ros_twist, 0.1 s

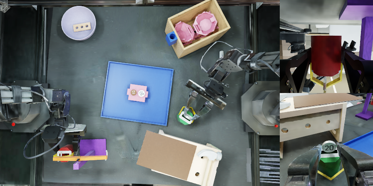R -28 -162 83, -82 55 -14, 56 83 -1, 26. L -172 278 76, -95 0 -30, 1 -100 -2, 50. Camera 0 -8 853, 7 3 -100, 1 -100 -3

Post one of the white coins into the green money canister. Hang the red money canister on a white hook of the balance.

right_twist: {linear: {x: -0.006, y: 0.009, z: -0.006}, angular: {x: 0.01, y: -0.08, z: 0.05}}
right_gripper: {position: 0.021}
left_twist: {linear: {x: 0.003, y: 0.002, z: -0.025}, angular: {x: 0.00, y: 0.00, z: 0.00}}
left_gripper: {position: 0.038}
